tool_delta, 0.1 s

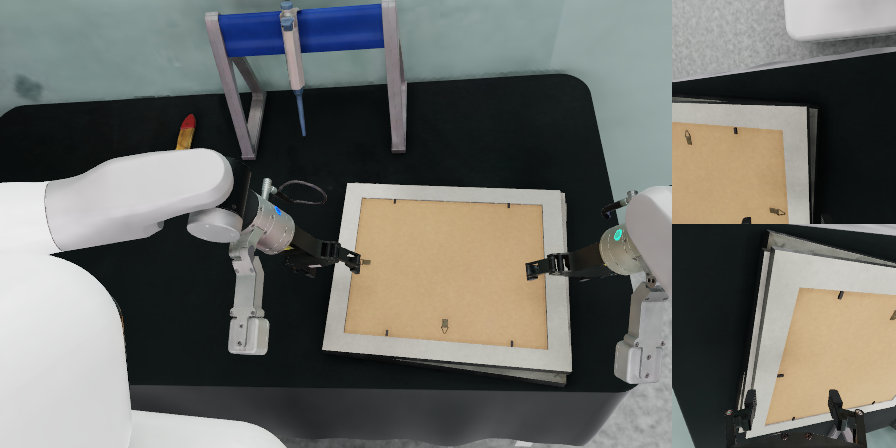R 198 764 356, -30 92 26, -95 -30 -6, 69. L -115 768 388, 39 92 8, -91 37 16, 68. Camera 875, -12 85 51, 99 14 0

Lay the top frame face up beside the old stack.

R506496504499506502500 L501499503498500507501
